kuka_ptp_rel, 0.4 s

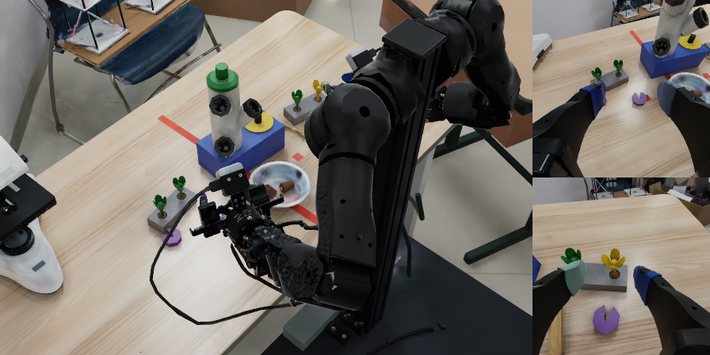R joints -16 26 -9 82 33 -15 18, 311 -260 112, 93 -16 -33, -18 -98 -1, 49. L joints 55 -53 -7 115 -37 -1 -21, 213 204 210, 88 -36 -31, -38 -92 0, 52. Camera -372 735 1126, 45 -50 -74, -74 -67 0

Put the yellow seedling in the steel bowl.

R: PTP_REL {A1 3.31, A2 -0.26, A3 -0.43, A4 -4.98, A5 0.17, A6 1.80, A7 1.09}
R: GRIP(47.9)
L: GRIP(52.3)
